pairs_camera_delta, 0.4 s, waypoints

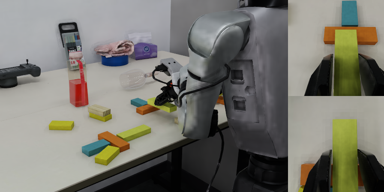R 216 -16 1068, -42 90 -10, -66 -22 72, 28. L 50 14 971, -53 38 76, 75 -21 63, 28. Camera 386, 0 -94 -34

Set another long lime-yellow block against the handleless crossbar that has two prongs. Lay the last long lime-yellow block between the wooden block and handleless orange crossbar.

R: position x=+1 y=-1 z=+4 rotation rx=+0.4 ry=-0.2 rz=+0.3 grip=-28 | L: position x=+5 y=+3 z=+1 rotation rx=-0.1 ry=+0.3 rz=-0.2 grip=-28
